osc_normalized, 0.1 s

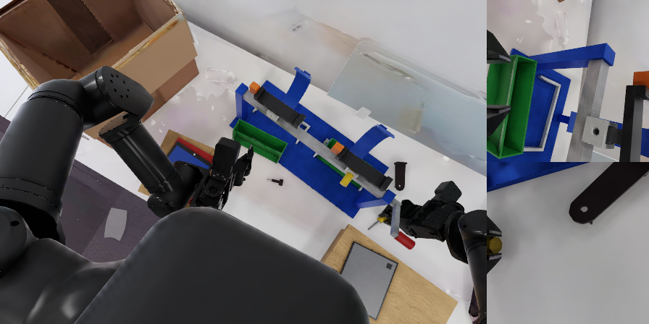R 382 -345 20, -4 19 -98, -38 -91 -16, 17. L 334 123 155, 80 9 -60, 15 -99 5, 44. Camera 159 20 966, 17 9 -98, 47 -88 0

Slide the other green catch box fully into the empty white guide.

[0.000, 0.000, 0.000, 0.000, 0.000, 0.000, 1.00, -0.002, -0.063, -0.054, 0.006, -0.026, -0.021, 0.26]
